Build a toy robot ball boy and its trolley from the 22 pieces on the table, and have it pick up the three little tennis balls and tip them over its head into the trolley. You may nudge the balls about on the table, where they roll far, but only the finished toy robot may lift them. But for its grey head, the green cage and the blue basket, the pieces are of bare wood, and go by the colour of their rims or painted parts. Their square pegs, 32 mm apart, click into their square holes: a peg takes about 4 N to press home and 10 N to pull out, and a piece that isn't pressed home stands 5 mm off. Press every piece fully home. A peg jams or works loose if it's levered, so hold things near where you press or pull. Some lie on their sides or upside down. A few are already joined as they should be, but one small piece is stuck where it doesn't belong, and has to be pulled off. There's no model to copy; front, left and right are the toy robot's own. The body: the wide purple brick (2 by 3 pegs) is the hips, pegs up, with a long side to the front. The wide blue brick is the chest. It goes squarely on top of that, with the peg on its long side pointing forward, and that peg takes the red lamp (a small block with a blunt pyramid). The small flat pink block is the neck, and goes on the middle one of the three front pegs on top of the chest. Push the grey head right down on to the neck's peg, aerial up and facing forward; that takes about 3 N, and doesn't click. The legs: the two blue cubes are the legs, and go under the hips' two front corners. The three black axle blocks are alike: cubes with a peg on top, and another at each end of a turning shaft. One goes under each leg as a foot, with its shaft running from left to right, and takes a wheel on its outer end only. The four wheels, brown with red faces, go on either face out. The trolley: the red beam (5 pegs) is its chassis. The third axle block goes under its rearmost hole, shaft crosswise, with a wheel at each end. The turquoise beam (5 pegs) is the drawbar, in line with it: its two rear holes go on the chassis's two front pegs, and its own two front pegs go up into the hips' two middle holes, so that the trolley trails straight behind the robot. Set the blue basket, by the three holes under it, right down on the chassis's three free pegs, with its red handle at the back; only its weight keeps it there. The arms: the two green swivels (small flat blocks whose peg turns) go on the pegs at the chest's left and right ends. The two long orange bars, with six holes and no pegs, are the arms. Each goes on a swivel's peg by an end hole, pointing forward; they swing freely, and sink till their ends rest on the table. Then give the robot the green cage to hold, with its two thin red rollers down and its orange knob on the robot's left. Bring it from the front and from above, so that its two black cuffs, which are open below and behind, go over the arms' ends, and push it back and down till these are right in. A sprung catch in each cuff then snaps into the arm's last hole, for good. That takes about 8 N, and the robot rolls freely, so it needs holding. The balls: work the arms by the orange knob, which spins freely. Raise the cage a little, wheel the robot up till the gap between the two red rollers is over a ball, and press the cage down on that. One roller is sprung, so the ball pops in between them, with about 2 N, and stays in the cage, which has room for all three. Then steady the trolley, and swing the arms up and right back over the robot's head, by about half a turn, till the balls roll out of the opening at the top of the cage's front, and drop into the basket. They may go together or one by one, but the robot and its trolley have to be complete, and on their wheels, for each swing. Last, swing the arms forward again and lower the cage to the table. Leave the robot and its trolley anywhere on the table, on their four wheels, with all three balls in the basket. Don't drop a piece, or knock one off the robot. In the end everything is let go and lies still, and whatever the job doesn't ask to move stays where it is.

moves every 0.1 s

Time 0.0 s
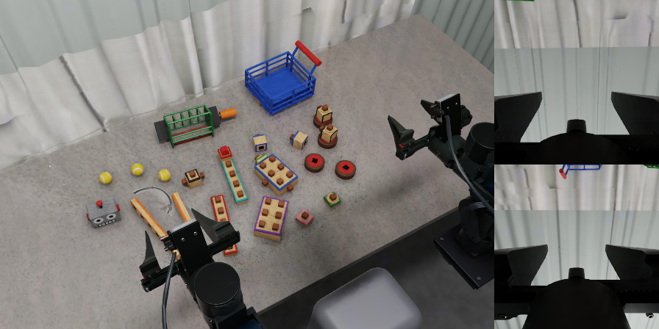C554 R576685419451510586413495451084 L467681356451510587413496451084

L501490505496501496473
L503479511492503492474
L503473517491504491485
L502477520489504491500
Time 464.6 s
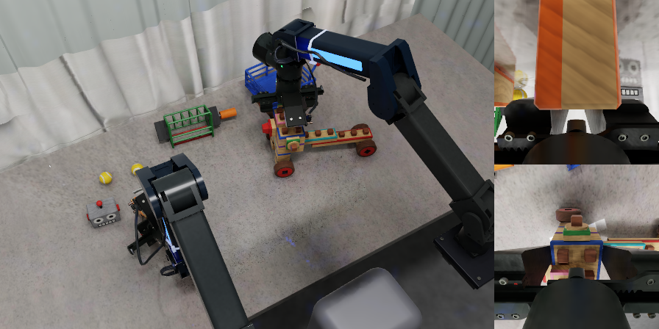C554 R523727458501600500600499510063 L440753401446553566422499438015

hold
hold
L500487501500501500490
L501475503
L502466509498504500490
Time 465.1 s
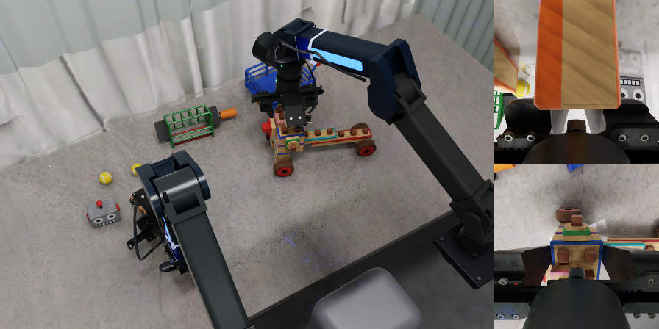C554 R523727458501600500600499510063 L440747401448553567421499439015

L504467511495506501490
L508470513492510501490
L511472515491513501490
L513471514490514501490
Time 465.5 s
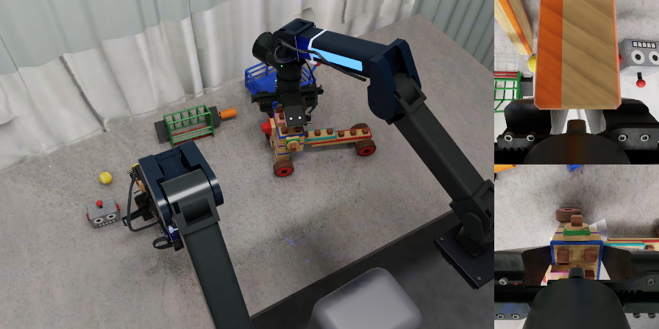C554 R523727458501600500600499510063 L443734406456559568414493449015

L516470513490515501490
L518473510490515501490
L519476508490516501490
L520485508491517501490
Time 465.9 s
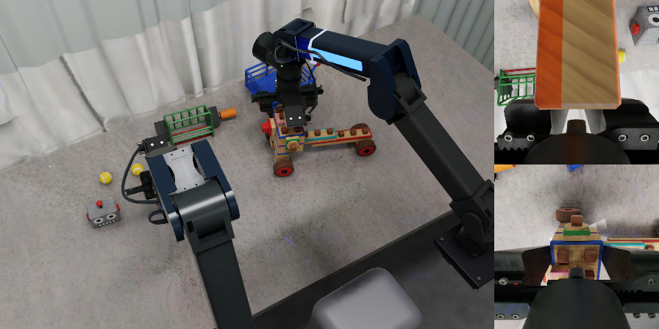C554 R523727458501600500600499510063 L450724410469566568406488468015

L521492510491518501490
L522500511491519500490
L522502513492519500490
L523503512493520500490
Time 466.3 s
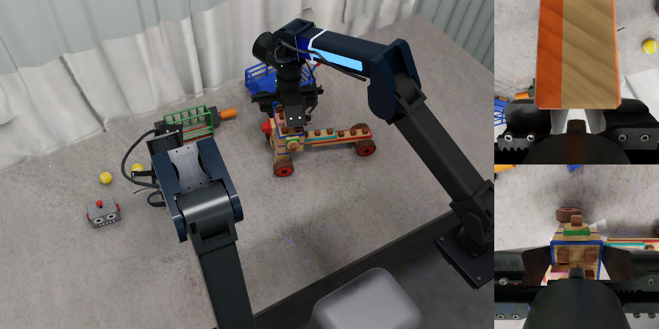C554 R523727458501600500600499510063 L458724414485574566401487493015

L524505511493520500490
L524503510494521500490
L525502509495521499490
L526500508495521499490
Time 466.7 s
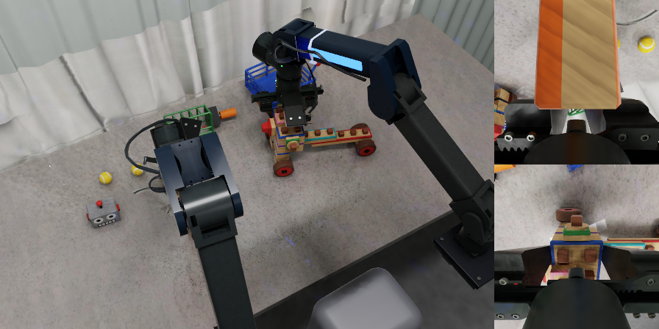C554 R523727458501600500600499510063 L467725417503579561403489519015

L527500507495521498490
L527498506496521498490
L527498504497521497490
L528496503498521497490
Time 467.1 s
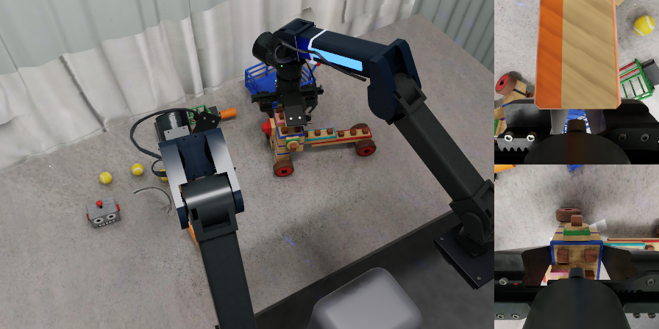C554 R523727458501600500600499510063 L477725418520582553410493544015

L529495503498522496490
L530493502499522495490
L530492500499521495490
L530490498500521494490
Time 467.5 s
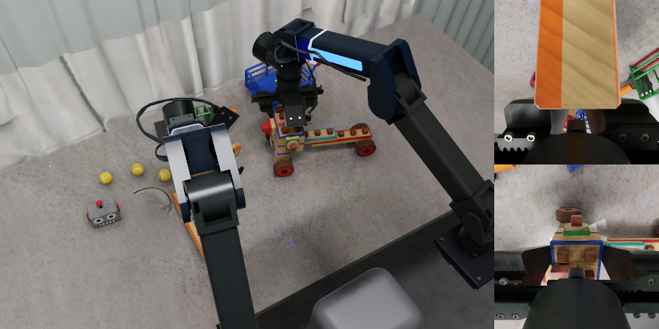C554 R523727458501600500600499510063 L487722419537582544425498566015

L530488498501521493490
L530486497501521492490
L530485496501521492490
L531483495502521491490
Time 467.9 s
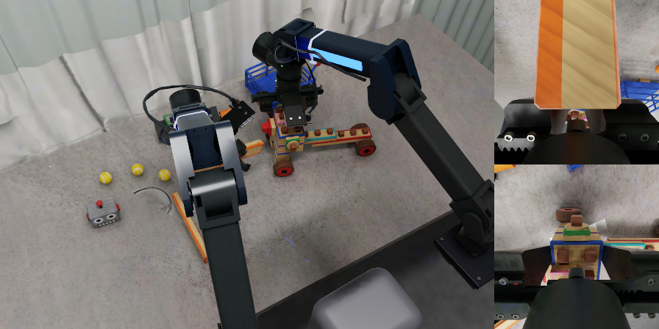C554 R523727458501600500600499510063 L497717419554577534444503583015

L531482494503520490490
L531485494504519489490
L530489494504519488490
L529503494504518488490
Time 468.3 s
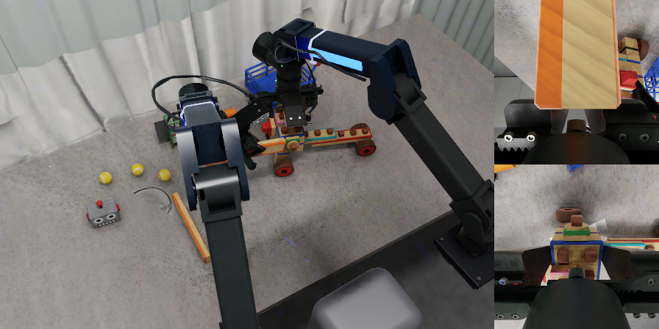C554 R523727458501600500600499510063 L507714418569569522466504594015

L528514494505517487490
L524520496505514488490
L518517498505511490490
L513512499505508492490
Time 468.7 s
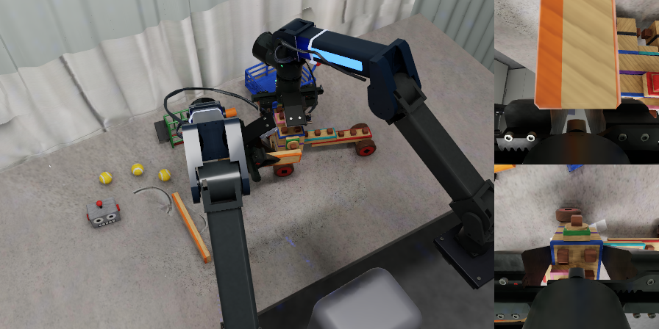C554 R523727458501600500600499510063 L515722416579559513482502598015

L508506500503505494490
L506505503502504495490
L505504504502503495490
L505505503501503494490
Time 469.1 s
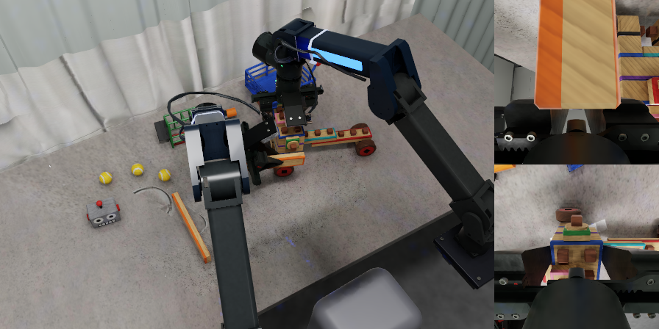C554 R523727458501600500600499510063 L516726418582556511487499599015

L503502502500502495490
L501499503500501496490
L500497505
L499497507
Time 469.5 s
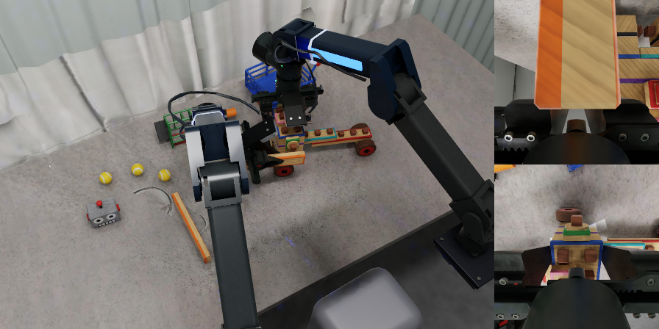C554 R523727458501600500600499510063 L517727420583554511488498599015

L498498506
L499498503
L499498500
L499497499
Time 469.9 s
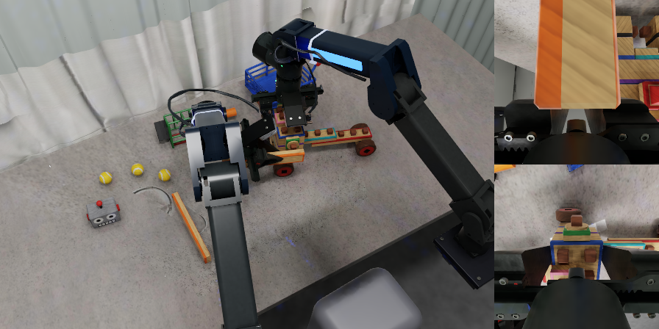C554 R523727458501600500600499510063 L516727421583554510488499599015

L499497499
L499497500
L499497500
hold
